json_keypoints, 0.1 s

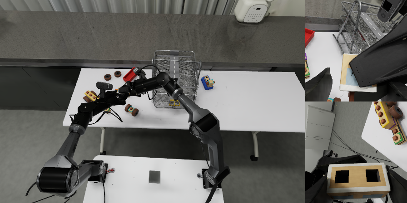R 332 164 268, -4 90 -44, 32 -41 -86, 63. L 328 173 264, 75 -53 -40, -43 -84 33, 52. Camera -130 -2 938, 52 3 -85, 5 -100 -1
{"right": {"points": [336.8, 56.7, 320.6, 319.0, 181.2, 303.4, 345.7, 147.5, 232.3]}, "left": {"points": [238.1, 237.1, 312.2, 312.2, 142.6, 276.3, 342.9, 203.3, 252.4]}}

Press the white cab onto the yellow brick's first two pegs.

{"right": {"points": [337.0, 56.7, 320.7, 321.1, 178.5, 297.9, 343.6, 150.2, 238.1]}, "left": {"points": [235.6, 236.0, 312.4, 308.2, 140.8, 275.8, 339.8, 200.3, 252.9]}}
